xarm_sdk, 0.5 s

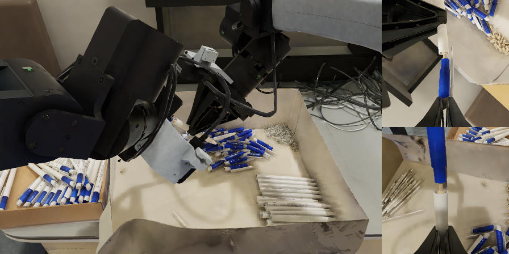R 367 -32 131, -31 73 -61, 94 34 -7, 8. L 337 29 197, 81 -17 -55, -28 72 -63, 7. Camera -34 -11 492, 74 -3 -67, -7 -100 -3
right.set_servo_cartesian([367.1, -31.6, 130.9, -173.8, -51.8, 105.1])
right.set_gripper_position(69)
left.set_servo_cartesian([337.5, 29.2, 196.7, -131.2, 32.6, -127.1])
left.set_gripper_position(57)

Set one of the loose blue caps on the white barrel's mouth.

right.set_servo_cartesian([365.7, -28.7, 136.2, -171.9, -53.4, 103.0])
right.set_gripper_position(0)
left.set_servo_cartesian([338.4, 28.4, 196.0, -131.6, 34.2, -128.3])
left.set_gripper_position(0)
